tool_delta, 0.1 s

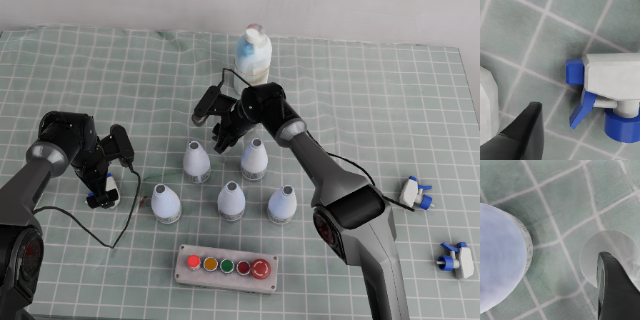R -16 804 464, -37 91 20, 50 1 87, 28. L -259 798 341, -2 100 1, 40 2 -92, 96. Camera 861, 3 90 44, 100 -3 0

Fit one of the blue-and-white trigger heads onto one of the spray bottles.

R503504460496502501540 L500502509498499499501
